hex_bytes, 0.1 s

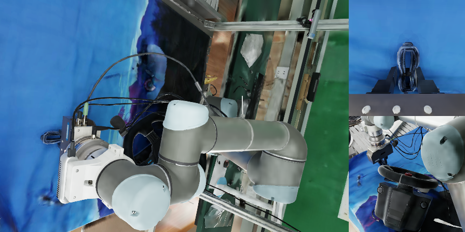R 258 564 -249, 16 99 -4, 26 0 96, 29. Camera 577, 75 58 -33, 61 -79 0

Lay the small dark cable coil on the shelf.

7FA8007CF800800800FF3
